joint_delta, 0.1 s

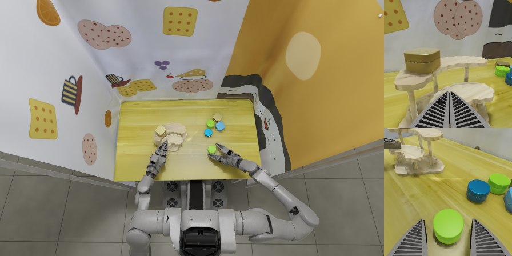R joints -93 -68 -13 -128 44 -26 10, 413 -111 34, 49 58 -65, 77 -64 1, 83. L joints 113 7 -10 -119 -6 0 -23, 449 208 78, 91 -31 -26, -32 -95 0, 0. Camera 71 33 1398, 34 0 -94, 1 -100 0

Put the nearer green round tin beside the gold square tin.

R518529476519475499510501 L501500500500500502500500
